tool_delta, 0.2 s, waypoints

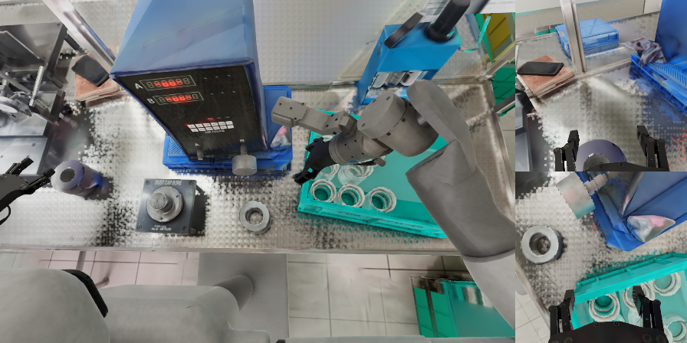R 61 522 204, -37 91 18, 45 0 89, 71. L -629 549 226, 38 30 88, 92 0 -39, 72. Camera 735, -8 94 33, 100 9 0

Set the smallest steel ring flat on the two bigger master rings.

R500500500500500500501 L515529529488502500500
